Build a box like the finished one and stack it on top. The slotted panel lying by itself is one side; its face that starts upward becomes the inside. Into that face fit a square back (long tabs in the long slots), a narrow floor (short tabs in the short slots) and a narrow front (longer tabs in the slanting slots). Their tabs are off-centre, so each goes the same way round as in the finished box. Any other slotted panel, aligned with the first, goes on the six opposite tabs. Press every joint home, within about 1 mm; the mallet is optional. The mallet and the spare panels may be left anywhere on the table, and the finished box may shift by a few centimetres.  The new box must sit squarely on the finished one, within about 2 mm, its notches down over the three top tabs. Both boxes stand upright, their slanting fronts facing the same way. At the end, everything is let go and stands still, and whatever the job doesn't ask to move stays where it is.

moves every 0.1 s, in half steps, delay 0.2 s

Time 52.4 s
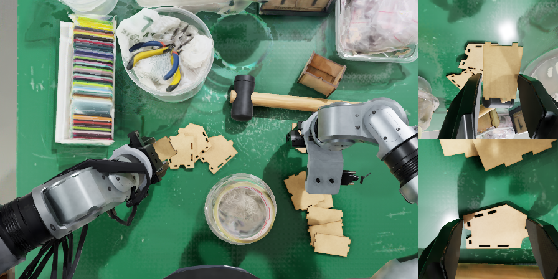C581 R538685279500600502400500505054e565626247 L477673272523592532456481588032e434617235

L434532473454514551490
L445532486469508540490
L456534493480504529490
L474530500491500513490
L486526505499500508490
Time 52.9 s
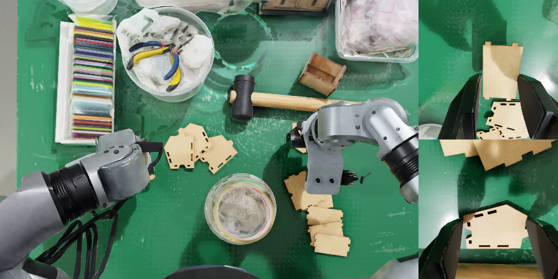C581 R538685279500600502400500505054e565626247 L467681264494600495473503596032e444615243

L493518508e510494503
L495512508e510488499
L496506502
L496504502
L496500504
